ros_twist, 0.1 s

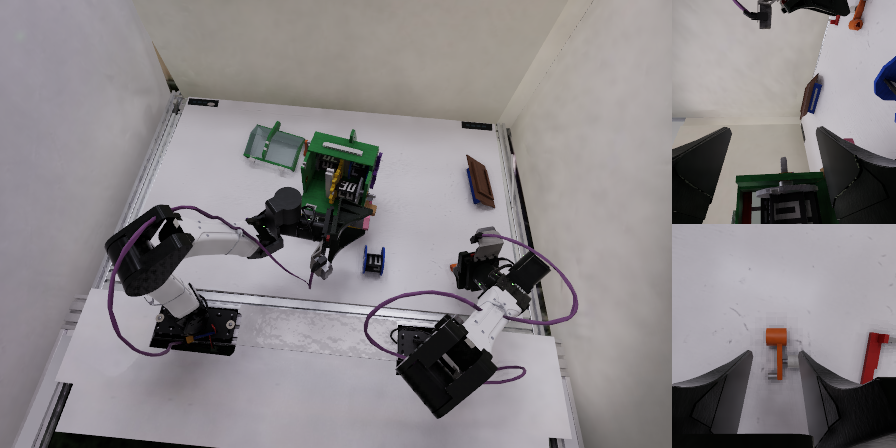R 202 -368 60, 75 23 -63, 29 -96 -1, 45. L 225 -88 201, -6 -99 -8, -11 9 -99, 83. Camera -161 -50 922, 47 3 -88, 10 -99 2

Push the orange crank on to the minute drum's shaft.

right_twist: {linear: {x: 0.000, y: 0.000, z: 0.000}, angular: {x: 0.00, y: 0.00, z: 0.00}}
right_gripper: {position: 0.045}
left_twist: {linear: {x: 0.003, y: -0.002, z: 0.006}, angular: {x: -0.01, y: -0.03, z: -0.01}}
left_gripper: {position: 0.084}
